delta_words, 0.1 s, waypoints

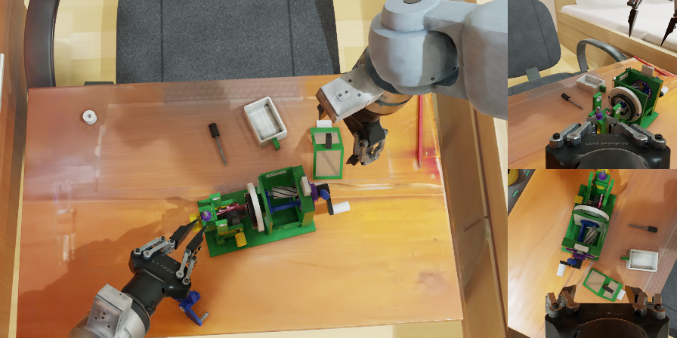R 115 943 350, -17 99 1, -50 -9 86, 72. L -79 1000 238, 45 49 74, 86 0 -52, 14. Camera 1099, 0 95 31, 100 0 0

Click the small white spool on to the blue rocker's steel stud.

R near 1 cw 1 close 1 L left 11 up 10 near 14 ccw 1 close 1
